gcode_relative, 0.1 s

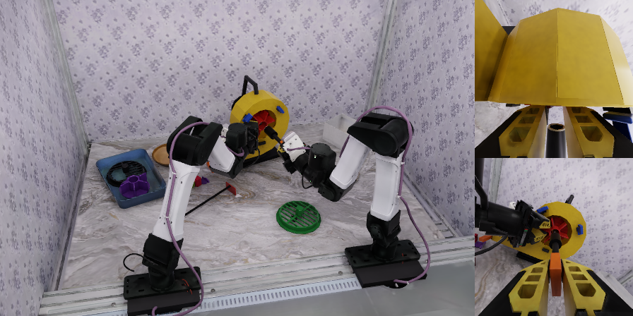R 355 -104 178, 95 32 4, 27 -84 47, 12. L 481 -33 172, 87 -49 -2, 3 1 100, 18. Camera -735 226 941, 80 -13 -58, -16 -99 0

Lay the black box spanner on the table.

T1 G91 G1 X1.2 Y-8.9 Z-1.8 A0.6 B0.5 C0.2 S0.0
T2 G91 G1 X-4.7 Y2.4 Z2.6 A0.0 B-0.3 C0.0 S19.0
